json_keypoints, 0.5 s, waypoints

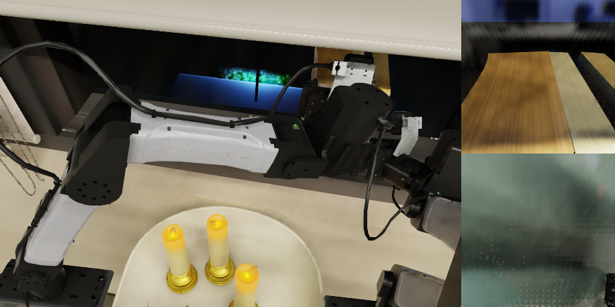R 290 -243 167, 72 66 -19, 55 -72 -43, 94. L 306 -190 290, 99 -12 -10, -12 -99 0, 80. Camera -217 -57 683, 66 8 -75, 12 -99 0
{"right": {"points": [203.4, -323.1, 189.8, 258.8, -202.4, 191.0, 321.2, -284.3, 142.3]}, "left": {"points": [187.4, -175.7, 301.2, 299.9, -240.0, 289.6, 312.1, -140.5, 290.0]}}

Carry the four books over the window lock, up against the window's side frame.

{"right": {"points": [204.9, -320.1, 214.8, 247.2, -194.3, 220.3, 322.0, -269.1, 178.4]}, "left": {"points": [174.2, -186.8, 323.7, 284.5, -244.5, 318.6, 297.9, -179.0, 311.1]}}
